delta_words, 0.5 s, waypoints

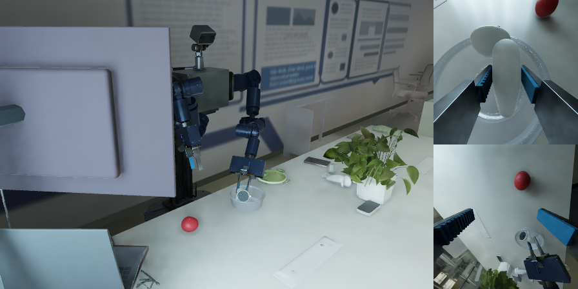R -81 511 1151, 24 93 -27, -35 35 87, 92. L 116 710 1317, -26 73 -63, -93 -1 37, 36. Base. Camera 783, 0 34 94, 100 0 0

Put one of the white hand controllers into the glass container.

R right 0 tipaway 0 open 1 L left 1 down 16 tipaway 0 close 13
